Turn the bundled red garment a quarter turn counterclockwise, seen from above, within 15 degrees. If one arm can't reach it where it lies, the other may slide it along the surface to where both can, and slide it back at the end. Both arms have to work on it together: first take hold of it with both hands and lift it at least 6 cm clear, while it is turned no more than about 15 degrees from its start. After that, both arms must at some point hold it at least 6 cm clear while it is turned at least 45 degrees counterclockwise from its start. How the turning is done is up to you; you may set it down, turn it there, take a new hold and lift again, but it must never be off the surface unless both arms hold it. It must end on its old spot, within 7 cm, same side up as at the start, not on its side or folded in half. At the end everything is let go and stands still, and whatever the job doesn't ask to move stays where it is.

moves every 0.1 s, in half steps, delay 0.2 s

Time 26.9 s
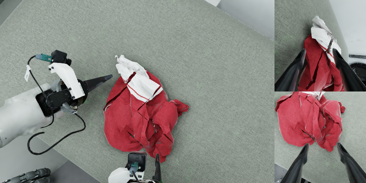C575 R505682266517565574598482493041e521661196 L483688312573545552552414501040e428646263

Le506510491
hold
hold
hold
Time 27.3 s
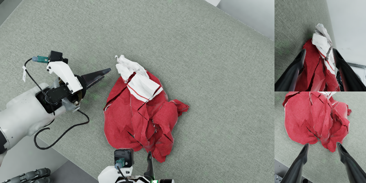C575 R502682266516566573597478499041e519661197 L483688313573542555545411508040e430649261

hold
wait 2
R500510512 L510506508498500504500
R502520522 L522512517496500505500
R505524527 L533510522498502504500
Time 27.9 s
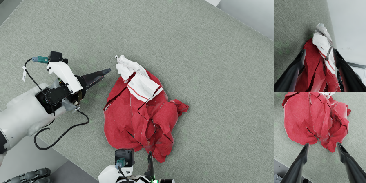C575 R503683268516566573598478498041e518661199 L484690314572544554547412509040e433649262

R507524529 L534510524
R507524529 L535510525
R507524529 L535510525
R506518525 L527508521
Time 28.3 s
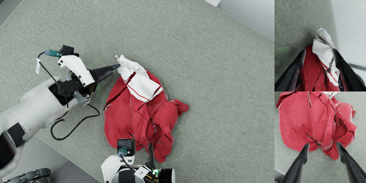C575 R504689273516566573598478498041e517660203 L491693319571546553549413510040e442649266

R505514518 L521504515
R502506511 L513502509
R502502503 L507498503
hold
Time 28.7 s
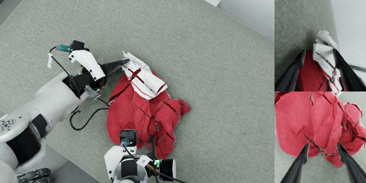C575 R504691276516566573597478498041e517659205 L494694321571546553548413510040e450648268

hold
hold
hold
R501500502500500500460 L498500501498500501460
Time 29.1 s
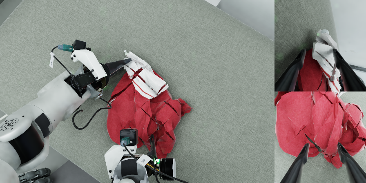C575 R504691276516566573598478498041e517659206 L494694321572545553548413509040e451648268

R501500502500500500460 L498500501498500501460
R500500500500500500474 L500500500500500500474
R500500500500500500478 L500502500500500500491
R500500500500500500479 L499502498500500500492
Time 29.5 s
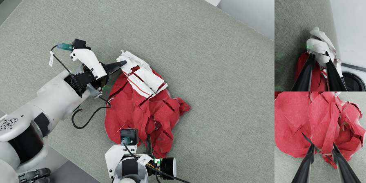C575 R504691277516566573597478498022e517659206 L494694322572545553548413509009e451648268

R499500498500500500479 L502502499498500501492
R499500498500500500480
hold
hold
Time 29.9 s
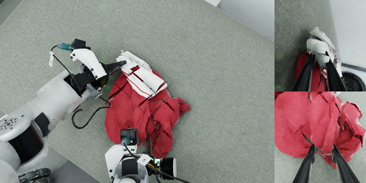C575 R504691277516566574598478498022e517659206 L494694322571546553549413510009e451648268

hold
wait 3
R504490502 L503490501
R506480506 L507478503
R508466509 L507468507
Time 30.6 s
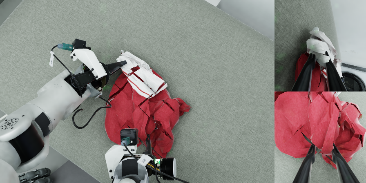C575 R505691276517566573598478498022e517659206 L495693321571547552549414510009e450648268

R512458511 L510460508
R516450514 L514450510
R519442514 L516442514
R522430517e534488528 L520430516
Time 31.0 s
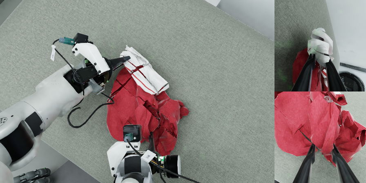C575 R507683278516567573598478499021e520659208 L497686323571547552550414511009e446647269

R525422517e539484535 L522418519
R522418519 L524414520
R523420518 L524414520
R521432515 L518428517
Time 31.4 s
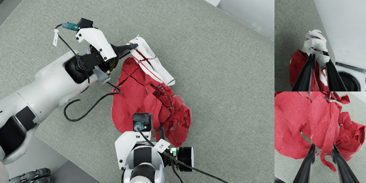C575 R511668281516567573597478499021e525656212 L502672325571548552550414511009e444644272

R516444514 L514442515
R508468509e518484522 L508466509
R503486505e515490512 L502484503
L499494503
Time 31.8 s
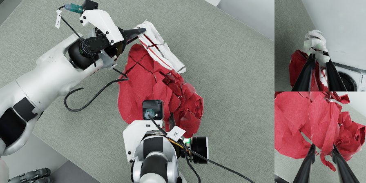C575 R515658283516566573598479498021e528653217 L505661328571547552549414510009e445641274

R496498500 L498496504
R496498500 L498496504
L499494503
L499494503
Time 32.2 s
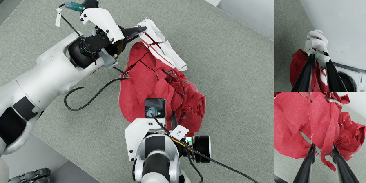C575 R515658283517566573598478498021e529653218 L505661328571547552549414510009e445641275

L499494503
L499494503
L499494503
L499494503
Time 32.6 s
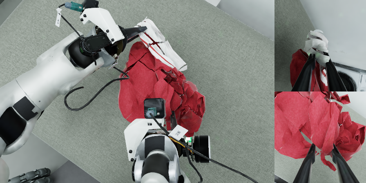C575 R515657283516566573598478498021e529653218 L505661328571547552549414510009e445641275

hold
hold
hold
hold
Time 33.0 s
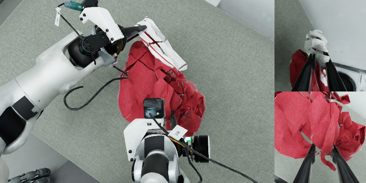C575 R515657283516566573598478498021e529652218 L505660328571546553549413510009e445641275

R507486503509500492490 L507476503509500492492
R513472506516498485490 L512454504518500487492
R507478507513480487490 L482462497514482489492
R498486508505464490490 L448478493508466490492
R494492509500462493490 L428500484500462493492
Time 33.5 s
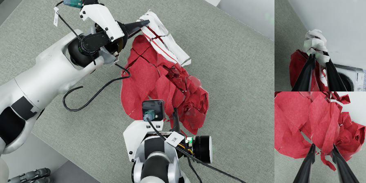C575 R515653284515558580596471503021e532652218 L504653329571535561542409504009e442642273

R493494511498462494490e536480505 L422508481497460495492
R491496513497462495490e534478509 L421512476495458496492
R490498514497460492490 L424512473495458496492
R485498517498460494490 L426512469496458493492e470520453
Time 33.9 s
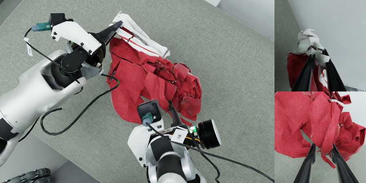C575 R512652287490559580587466535020e538648219 L486652324548532582533407517009e434648264

R486498519498462494490 L428512468496458493492e473516453
R482496521498460494490 L429512467497458495492
R481496522500460496490 L433512465497458495492
R474496523501460494490 L434510463498458494492
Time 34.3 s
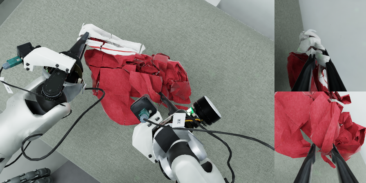C575 R507652290469560573570462561020e540644223 L471654318521532592521406527009e429652253

R473498524500460493490 L436510462500458496492
R475498520500466496490 L448510467500464496492
R482498516501474497490 L460508473500472496492
R491520508497488499490e506478513 L478526483497486499492e490498485
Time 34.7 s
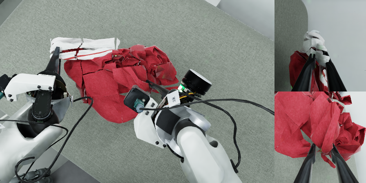C575 R502651295452561563549460577020e540639228 L459655311496531595509405531009e429655245

R499542503496498500490e509488504 L493544493495496503492e487494494
R507566500492502503490 L500566496492500505492
R504580500490502504490 L500578496490500506492
R501588494489500505490 L499584491488500507492
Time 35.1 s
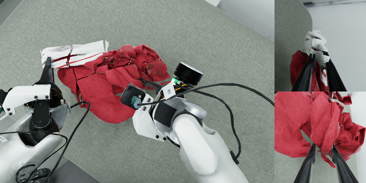C575 R501661295449562559547463580020e538637230 L457665310491534594509407535009e428655242

R501586494489500505490 L499584491490500506492
R503584482489502505490e487510499 L501582478489500505492
R502578470489502505490e493512493 L503574467489500505492
R509574459489500505490 L503570453490502506492
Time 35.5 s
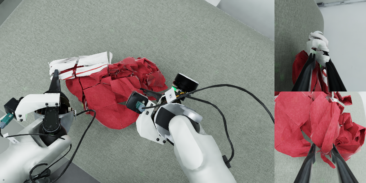C575 R501678293446564555548470582020e536641228 L457681307489540591512410541009e430656240

R507570448489500505490 L504564446490502506492
R508552457490502504490 L503548456490500504492
R503534472495502503490 L502532470492500503492
R503518486 L504516483
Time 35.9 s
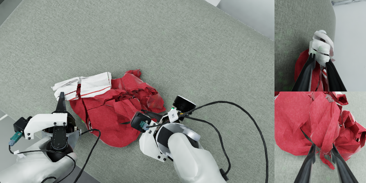C575 R502689285444566551549476584019e536644226 L457692299488544589515412546009e431657237

R503510493 L502506492
R502506496 L502504496
R502506496 L502502496
R502506496 L502502496
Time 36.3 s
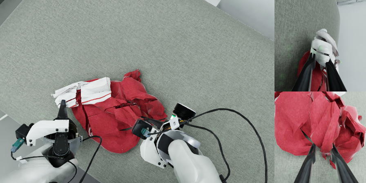C575 R502690284444565551549477584019e536645224 L457694297488546588515413547009e432657235

R502506496 L502502496
R502506496 L502502496
R503504498 L502502496
R503504498 L502502496
R503504498 L502502496
R503504498 L502502496
R503504498 L503502498
R503504498
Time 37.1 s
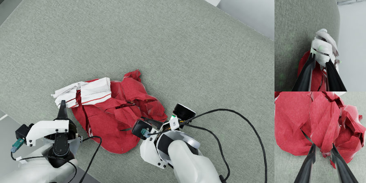C575 R502691284444565551549477584019e536645224 L457694297488546588515413547009e432657235

R503504498
R502504499
R502504499
R502504499
R502502499
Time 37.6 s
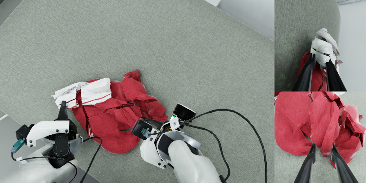C575 R502691284444565551549477584019e536645224 L457694297488546588515413548009e432657235

R502502499
R502502499
R502502499
hold
R502502499497500499523
R502502499497500499523
R502502499500500500517
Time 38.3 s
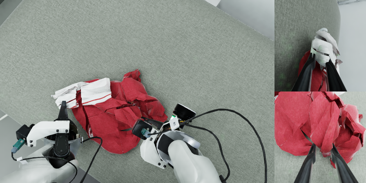C575 R502691283444566550549478584024e536645224 L458694297488546588515413548009e432657235

hold
hold
hold
hold
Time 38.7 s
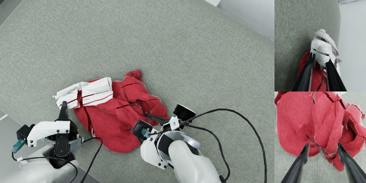C575 R502691283444566550549478584040e536646224 L458694296489546588515413548009e432657235

R512486490
R525470480
R537456472
R544446468
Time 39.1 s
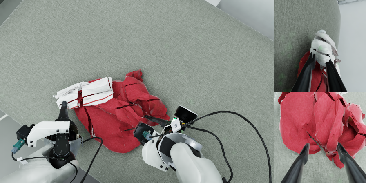C575 R504689281444567549548478585040e541645221 L458694297488546588515413548009e432657235

R545452469498518511500 L486500511501492502492
R543460475494532520500 L474500523501484502492
R538474481494544528500 L468500535500476500492
R535484488491552531500 L464500540499472498492
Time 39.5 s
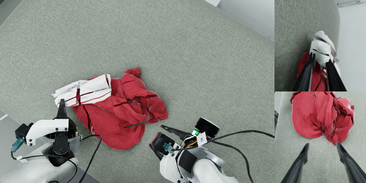C575 R514679273446563556563486576040e551644210 L454694300481545587513413548009e433657237

R533488489490552532500 L460500542501472497492
R533486489490552532500 L459500540500472500492
R525488491493540526500 L468500532500478500492
R520492494496528517500 L481500522499484498492
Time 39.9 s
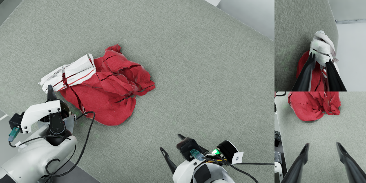C575 R519677271455557569586507550040e553646202 L446694308465545582503413549009e436658242

R512492500498516508500 L490500511499492498492
R504494502
R502494503
R502494503
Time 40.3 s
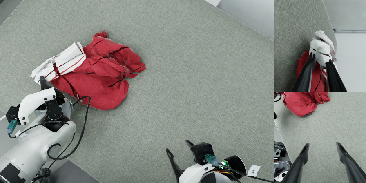C575 R521677270460556572591514539040e553647198 L444693311460545580500413549009e437658245

R505496504
R505496504
R503494505
R502494503
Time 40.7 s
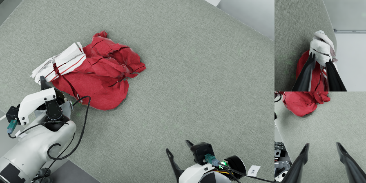C575 R521677270460556572591514539040e553647198 L444694311460546579499413550009e437658245

R502494503
R503494505
R505496504
R505496504
R503494505
R503494505 L489502512500494500492
R503494505 L477504527500486500492
R503494505 L466500543503478501492
R503494505 L458500550503476501492
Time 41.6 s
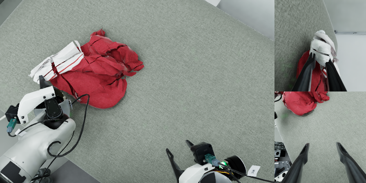C575 R521677270460556572591514539040e553647198 L440695314454546576496414550009e439657249

R502496503 L458500553502476499492
L458500553502474499492
L469498541502480499492
L480496529500486500492
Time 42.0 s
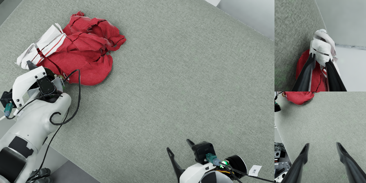C575 R522676270460556573591514539040e553647199 L432695324442546567487413548009e445653260

L489498516500494500492
L498496508
hold
hold
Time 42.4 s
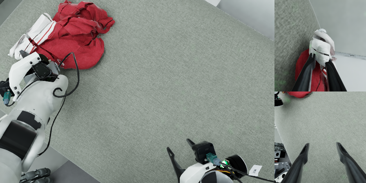C575 R522676270460555573591514539040e553647199 L430695327439546564485414548009e449649267

hold
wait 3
L500498500501500502533
L500498500501500502533
L500500500500500500524
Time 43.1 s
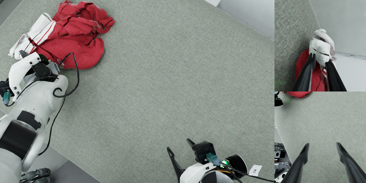C575 R522676270460555573591514539040e553647199 L430695327439546565485413547026e449649267

L500500500500500500506
hold
hold
hold
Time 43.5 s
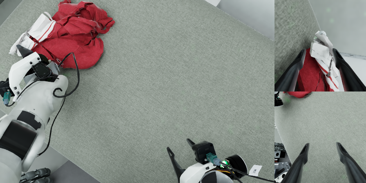C575 R522676270460555573591514539040e553647199 L430695327439546565485413547040e448649266

L514496484
L528494470
L540498451
L547494444
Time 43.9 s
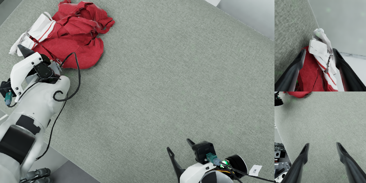C575 R522676270460555573591514539040e553647199 L434694323439545565485413547040e447652261

L539496454
L529498467
L513500483
L503502493
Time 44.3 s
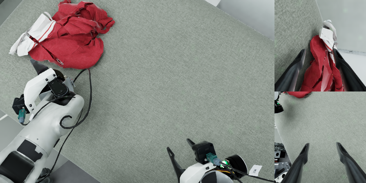C575 R522676270460555573591514539040e553647199 L441692316439545565485413547040e446656254

hold
hold
hold
hold
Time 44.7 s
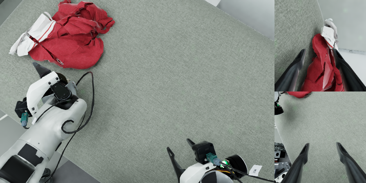C575 R522676270460555573591514539040e553647199 L441692315439545565485413547040e446657253

hold
hold
hold
hold
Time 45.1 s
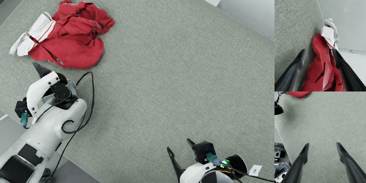C575 R522676270460555573591514539040e553647199 L441692315439545565485413547040e446657253

hold
hold
hold
hold
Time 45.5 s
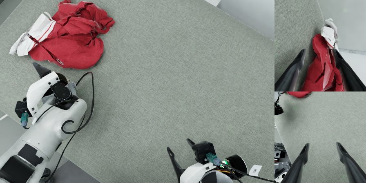C575 R522676270460555573591514539040e553647199 L441692315439545565485413547040e446657253

hold
hold
hold
hold
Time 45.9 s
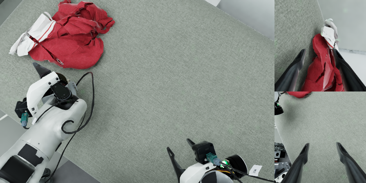C575 R522676270460555573591514539040e553647199 L441692315439545565485413547040e446657253

done
